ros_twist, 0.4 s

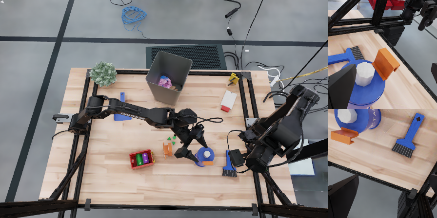R -181 -289 246, -14 14 -98, 28 -94 -17, 79. L -148 -133 191, -62 -66 -42, -79 53 31, 79. Camera -312 22 1031, 40 0 -92, 2 -100 0

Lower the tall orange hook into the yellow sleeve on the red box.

right_twist: {linear: {x: 0.000, y: 0.000, z: 0.000}, angular: {x: 0.00, y: 0.00, z: 0.00}}
right_gripper: {position: 0.080}
left_twist: {linear: {x: 0.004, y: 0.145, z: -0.062}, angular: {x: 0.74, y: -0.38, z: 0.69}}
left_gripper: {position: 0.080}
